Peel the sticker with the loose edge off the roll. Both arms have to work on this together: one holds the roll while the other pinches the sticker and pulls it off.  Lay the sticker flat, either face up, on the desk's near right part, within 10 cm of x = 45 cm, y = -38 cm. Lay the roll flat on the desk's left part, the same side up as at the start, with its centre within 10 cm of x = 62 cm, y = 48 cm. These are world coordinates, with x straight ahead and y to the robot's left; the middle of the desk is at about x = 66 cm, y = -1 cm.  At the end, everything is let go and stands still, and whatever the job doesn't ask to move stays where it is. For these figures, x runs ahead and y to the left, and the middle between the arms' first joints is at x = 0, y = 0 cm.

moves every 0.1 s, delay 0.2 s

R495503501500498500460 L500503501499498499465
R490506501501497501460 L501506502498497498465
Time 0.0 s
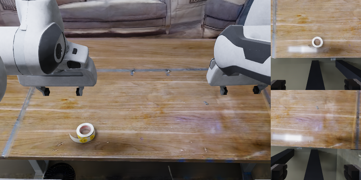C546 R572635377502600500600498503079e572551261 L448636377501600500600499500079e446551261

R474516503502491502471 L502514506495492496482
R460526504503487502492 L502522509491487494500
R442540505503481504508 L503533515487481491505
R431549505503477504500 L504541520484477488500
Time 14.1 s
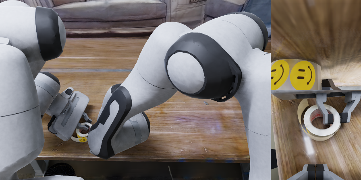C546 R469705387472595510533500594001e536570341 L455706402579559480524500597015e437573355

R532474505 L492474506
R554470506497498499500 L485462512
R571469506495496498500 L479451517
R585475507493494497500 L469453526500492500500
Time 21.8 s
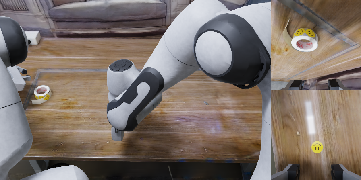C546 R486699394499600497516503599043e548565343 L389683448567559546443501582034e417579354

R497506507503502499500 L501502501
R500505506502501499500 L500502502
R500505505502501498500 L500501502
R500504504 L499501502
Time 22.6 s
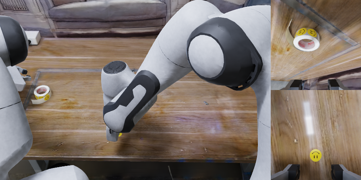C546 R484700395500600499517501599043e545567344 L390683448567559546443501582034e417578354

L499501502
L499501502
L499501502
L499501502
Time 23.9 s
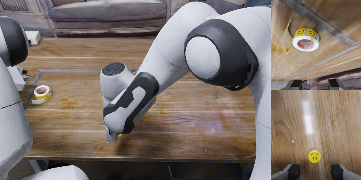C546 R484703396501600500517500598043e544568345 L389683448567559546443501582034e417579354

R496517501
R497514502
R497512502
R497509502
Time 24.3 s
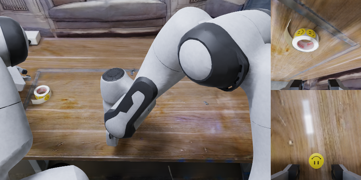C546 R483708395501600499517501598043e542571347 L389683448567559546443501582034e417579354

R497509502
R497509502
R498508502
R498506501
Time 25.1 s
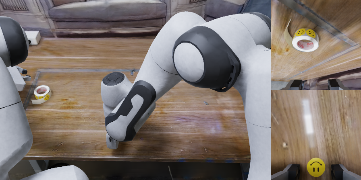C546 R483711395501600499517501598043e541573348 L389683448567559546443501582034e417579354

R498501501
hold
hold
hold
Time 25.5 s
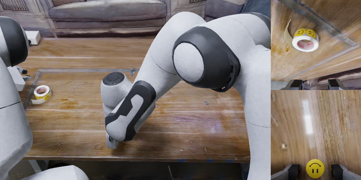C546 R483711395501600500518500598043e541574349 L389683448567559546443501582034e417579354

hold
R500501500500500500495
R500501500500500500495
R500501500500500500495
R500501499500500500495
R500501499500500500495
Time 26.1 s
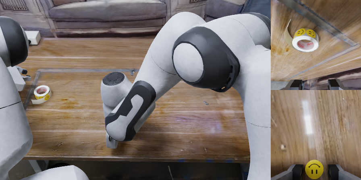C546 R483711396501600500518500598035e541574349 L389683448567559546443501582034e417579354

R500501499500500500495
R500501498500500500495
R500500498500500500495
R500500498500500500495
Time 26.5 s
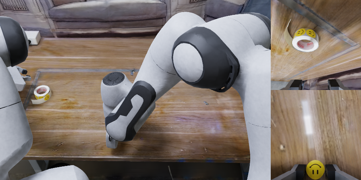C546 R483711396500600500518500598026e541574349 L389683448567559546443501582034e417579354

R501501498500500500495
R501501498500500500495
R501500498500500500495
R501500498500500500509
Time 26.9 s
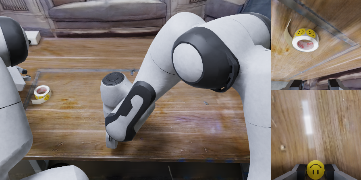C546 R483711396501600500517500598024e541574349 L389683448567559546443501582034e417579354

hold
hold
hold
hold
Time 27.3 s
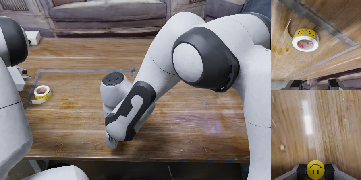C546 R483711396501600500517500598024e541573348 L389683448567559546443501582034e417579354

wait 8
R501497498
R502493498
R502490498
R503487498
R503487498
R503487498
R503487498
R503487498
R503488498
R503491498
R503495499
R503498499
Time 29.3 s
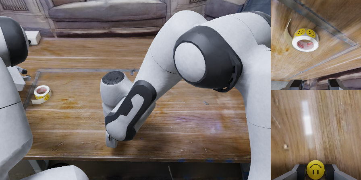C546 R482709396500600501517499599024e541572347 L389683448567559546443501582034e417579354

R502501500
R500502500
R499502501
R498502501
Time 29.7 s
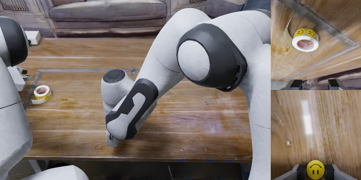C546 R484708395501600501518499598024e542571347 L389683448567559546443501582034e417579354

R498502501
R499502502
R499502502
R499502502
R499502502
R502500502
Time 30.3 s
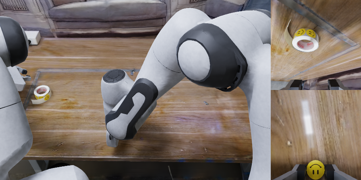C546 R483708395501600500518500598024e542571347 L389683448567559546443501582034e417579354

R505499502
R513494503
R520490503
R533486502
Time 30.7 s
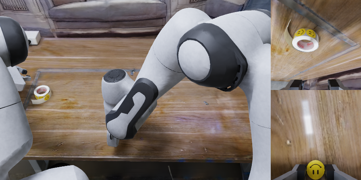C546 R484708396501600500517500598024e543570347 L389683448567559546443501582034e417579354

R544482500
R557483499
R565485498
R570489498
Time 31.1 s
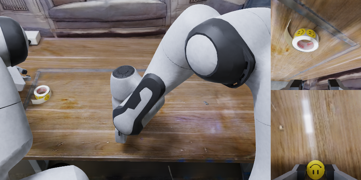C546 R495706399501600499517501598024e549568347 L389683448567559546443501582034e417579354

R571491498
R570493498
R569493498
R569493499
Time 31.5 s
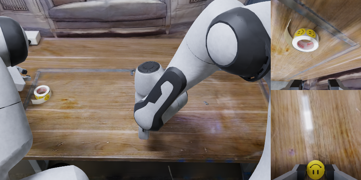C546 R516705400502600498518502598024e558564345 L389683448567559546443501582034e417579354

R569493499
R569493500
R569493500
R569493500
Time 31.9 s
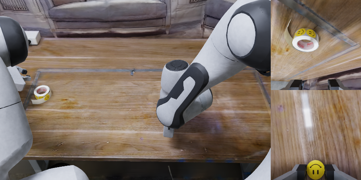C546 R537704402501600498518502598024e567562344 L389683448567559546443501582034e417579354

R568494501
R568494501
R567494501
R567495501
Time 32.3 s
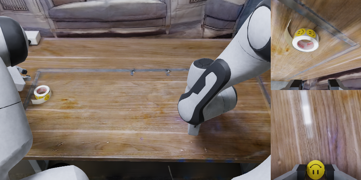C546 R558704404501600498518502598024e576560343 L389683448567559546443501582034e417579354

R566495502
R565495502
R564495504
R558496506
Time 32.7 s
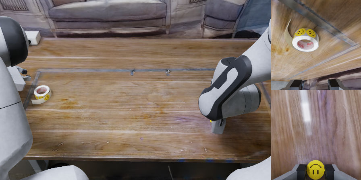C546 R579704405500600498518502598024e585560341 L389683448567559546443501582034e417579354

R553497507
R544501506
R538504506
R525512505
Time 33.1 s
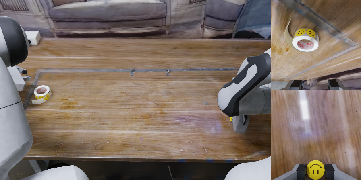C546 R597702406500600500518500598024e591560339 L389683448567559546443501582034e417579354

R515517504
R506520504
R502521504
R501518505
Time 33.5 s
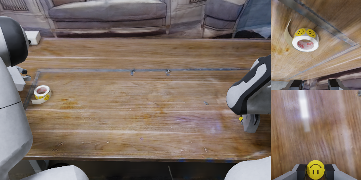C546 R603705406500600499518501598024e595562340 L389683448567559546443501582034e417579354

R501516506
R502511506
R502508506
R502505505
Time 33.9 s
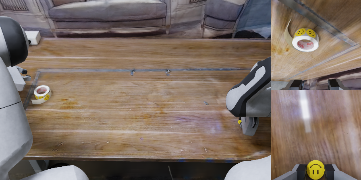C546 R603709406499600498518502598024e596565343 L389683448567559546443501582034e417579354

R502504505
R502503505
R502503504
R501503503
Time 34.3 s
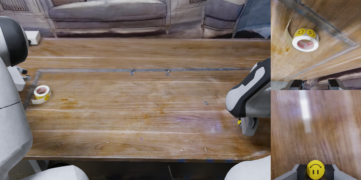C546 R603709407499600499518501598024e596565343 L389683448567559546443501582034e417579354

R500503502
R500502502
hold
hold
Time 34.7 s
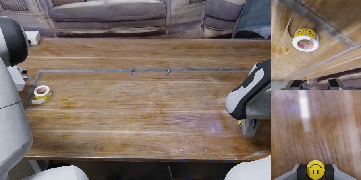C546 R603710407500600500516500599024e596566344 L389683448567559546443501582034e417579354

hold
hold
hold
hold
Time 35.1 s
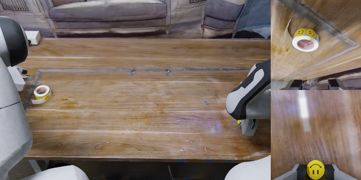C546 R603710408500600500517500598024e596566345 L389683448567559546443501582034e417579354

R500499499499500500515
R500499499499500500515
R500499499499500500510
hold
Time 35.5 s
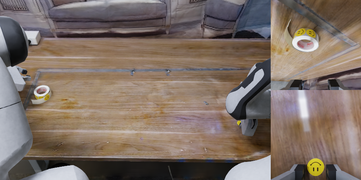C546 R603710408500600500517500598039e596566345 L389683448567559546443501582034e417579354

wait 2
R501495499
R503491499
R507478498
R511465497
